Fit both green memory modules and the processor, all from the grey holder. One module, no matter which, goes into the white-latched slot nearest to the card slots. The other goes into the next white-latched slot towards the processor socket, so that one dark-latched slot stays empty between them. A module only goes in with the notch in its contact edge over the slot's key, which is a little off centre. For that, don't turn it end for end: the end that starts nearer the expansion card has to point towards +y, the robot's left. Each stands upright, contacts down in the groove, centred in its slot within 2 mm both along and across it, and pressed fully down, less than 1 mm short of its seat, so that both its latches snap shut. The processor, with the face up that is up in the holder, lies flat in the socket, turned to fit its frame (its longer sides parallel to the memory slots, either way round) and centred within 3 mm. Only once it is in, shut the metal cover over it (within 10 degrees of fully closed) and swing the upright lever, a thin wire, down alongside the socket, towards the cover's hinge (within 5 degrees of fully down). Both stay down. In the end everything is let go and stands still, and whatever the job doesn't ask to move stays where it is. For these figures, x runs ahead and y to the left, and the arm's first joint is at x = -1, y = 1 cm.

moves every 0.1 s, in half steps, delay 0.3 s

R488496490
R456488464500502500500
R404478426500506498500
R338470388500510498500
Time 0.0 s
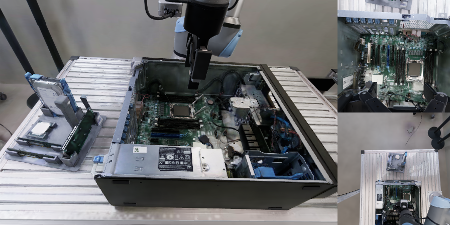C546 R518563341497600501498499600087

R270470359500514498500
R302478385500512498500
R254486379498514498500
R314494417498510498500
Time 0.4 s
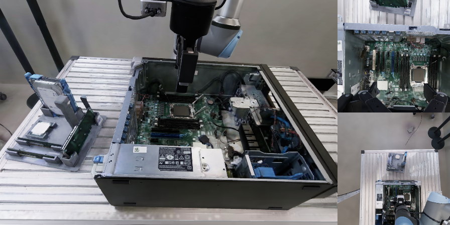C546 R508561334497600501500499600087

R260504413498512498500
R216518419498512496500
R262518439498510498500
R232530449498512498500
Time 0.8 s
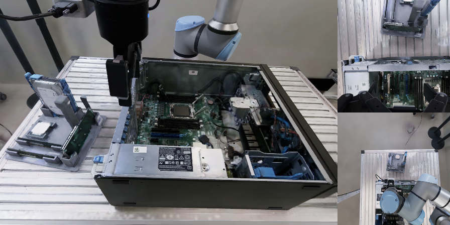C546 R482559319498600501505499600087

R304524471500508498500
R288534481500510498500
R296536491500508498500
R324534496498508498500
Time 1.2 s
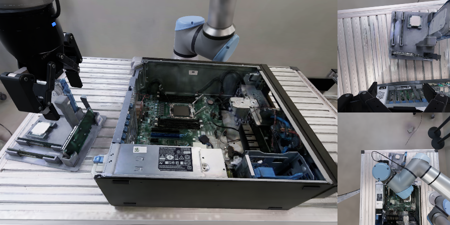C546 R452561311499600501510499600087

R372526500
R420516500
R458510500
R478504500
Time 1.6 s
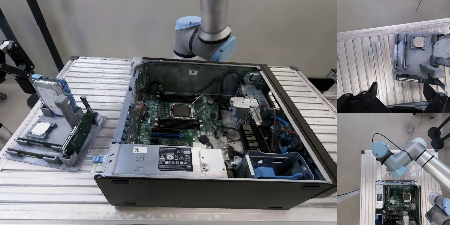C546 R428565309500600501513499599087

R490502500
R494500500
hold
hold
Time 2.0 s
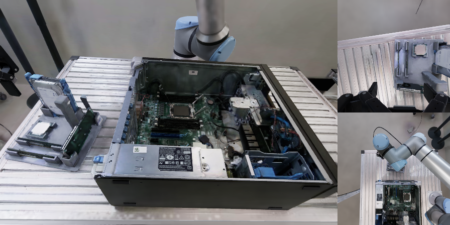C546 R421566309500600500514500599087

hold
R490520498
R476574496
R460644498
R452706506
R452730512
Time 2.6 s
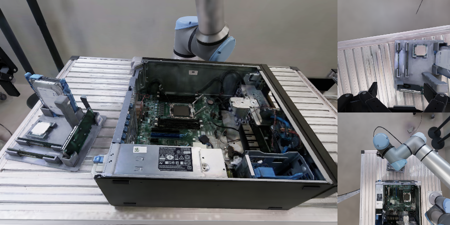C546 R420567309500600500515500599087

R464704516
R478648514
R490592510
R496550506
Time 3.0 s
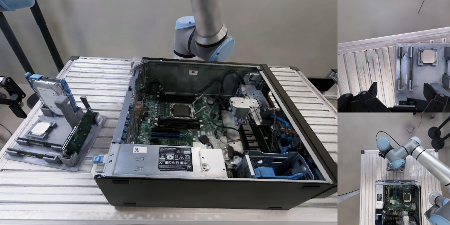C546 R415588309500600500515500599087

R500524504
R500512502
R502506502
hold
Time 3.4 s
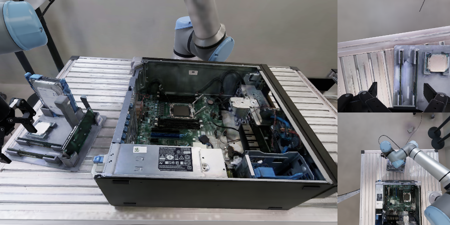C546 R412601311500600500515500599087

hold
hold
hold
hold
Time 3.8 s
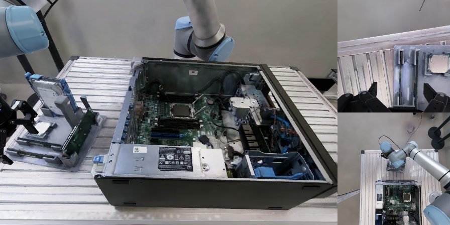C546 R412603311500600500515500599087

R500500500500502500460
R500504500500502500460
R500508500500502500460
R500512500
R498516500500500500460
R498518502500500500463
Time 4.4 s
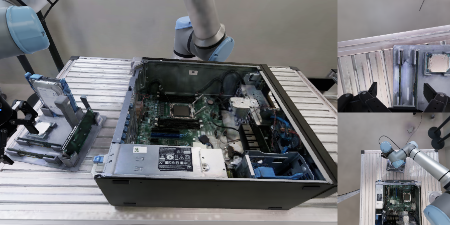C546 R413603311500600500515500599082

R498518500500500500477
R498518500500500500477
R500518500500500500483
R500516500500500500495
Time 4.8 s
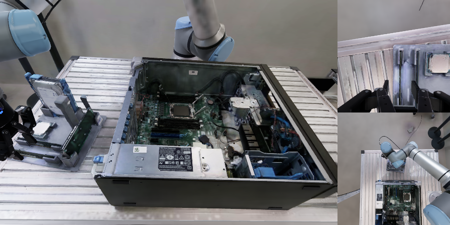C546 R413605311500600500515500599044

R500514500
R500512500
R498512500
R498512500
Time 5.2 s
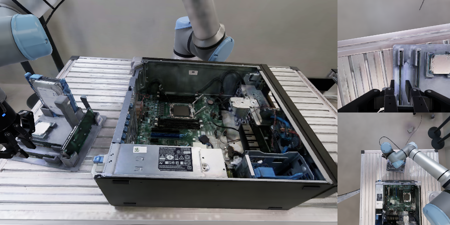C546 R413607311500600500515500599024

R498510500
R498510500
R500510500
R500510500
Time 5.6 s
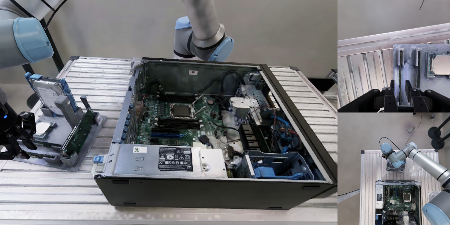C546 R412608311500600500515500599024

R500510500
R500510500
R500510500
R500508500
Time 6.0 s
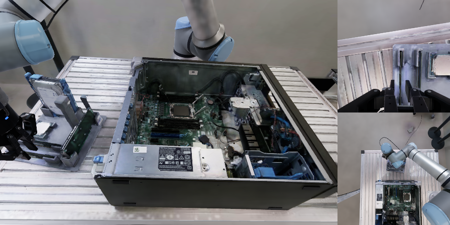C546 R412609311500600500515500599024

R500508500
R498508500
R498506500500500500475
R498506500500500500475
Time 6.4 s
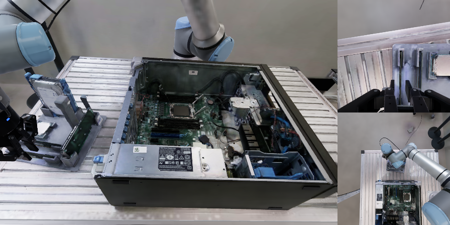C546 R413610311500600500515500599024

R498504500500500500475
hold
R500502500500500500485
hold
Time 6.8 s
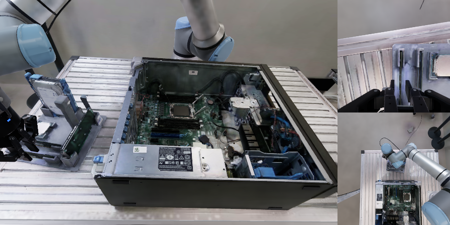C546 R412611311501600500515500599019

hold
R500492500
R500482500
R500472500
R500462498
R498454498
R498452498
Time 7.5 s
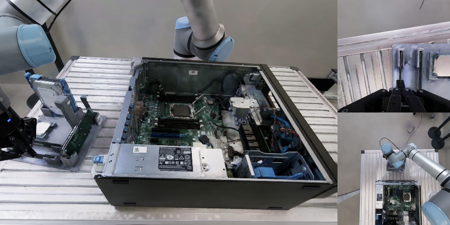C546 R413611311501600500515500599002

R498462498
R498472498
R498482498
R498488498
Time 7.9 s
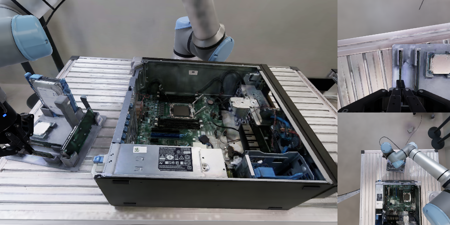C546 R413606311501600500515500599002

R498492498
R498496498
hold
hold
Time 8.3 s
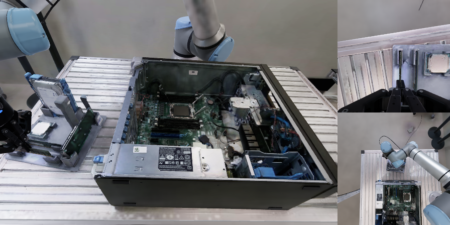C546 R413604311501600500515500599002

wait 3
R504478498500498500497
R510418492500492500497
R522338488500484500497
R536264488500478500497
R534296492500480500497
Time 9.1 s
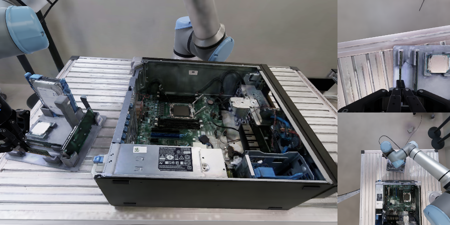C546 R412603311500600500515500599002

R544286498500480500497
R542322504500482500497
R532370504500488500497
R522414504500492500497
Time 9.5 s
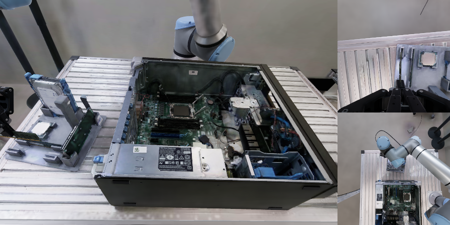C546 R415581309501600500508500600002

R514452504
R508476502
R504488502
R502494500
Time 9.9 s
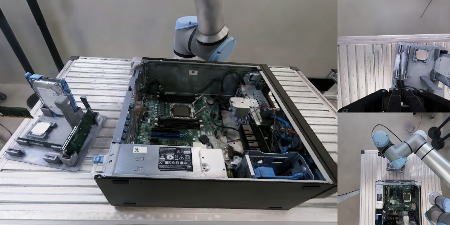C546 R419564310501600500502500600002

R502496500
hold
hold
hold
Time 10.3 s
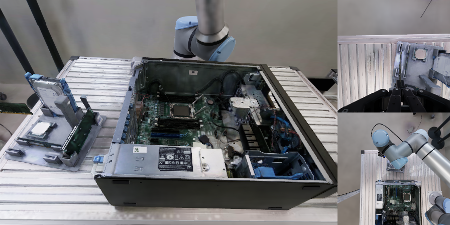C546 R420562310501600500502500600002

R514494502
R554486506
R612476514
R680470528
R742468547
R704476543
R734482565
R754494587
